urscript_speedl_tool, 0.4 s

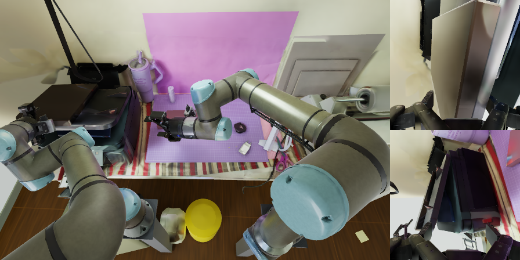R -179 703 487, -85 42 32, 39 91 -15, 88. L -606 670 502, -30 61 74, 11 79 -61, 83. Camera 974, -1 83 56, 100 2 0

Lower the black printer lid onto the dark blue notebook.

speedl(in_tool([0.001, -0.014, -0.022, 0.00, 0.00, 0.00]), a=5) # right
rq_move(0) # right
speedl(in_tool([0.000, 0.044, 0.020, 0.13, 0.02, -0.06]), a=5) # left
rq_move(8) # left
